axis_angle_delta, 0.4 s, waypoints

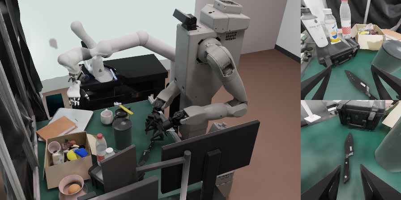R 381 100 94, 52 68 -51, 79 -61 -1, 45. L 439 256 227, 94 2 -35, 2 -100 1, 89. Camera 873 1507 1388, -27 -78 -56, -94 33 0

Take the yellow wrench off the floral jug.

right position: -0.3 -1.5 0.5; rotation: 0.43 -0.16 0.89 0.8; gripper: 4.6
left gripper: 8.9
